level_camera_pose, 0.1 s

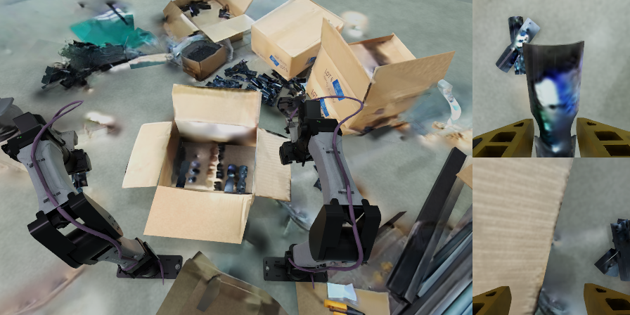R 204 691 409, 0 96 27, 98 -5 17, 54. L -479 673 350, -21 95 24, 93 12 35, 31. Camera 869, 1 86 51, 100 -1 0
R551673352500596527598495517054 L380668338479595524593512535031

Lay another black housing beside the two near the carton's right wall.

R571676355508595529592481535054 L394666341481593530595509531020
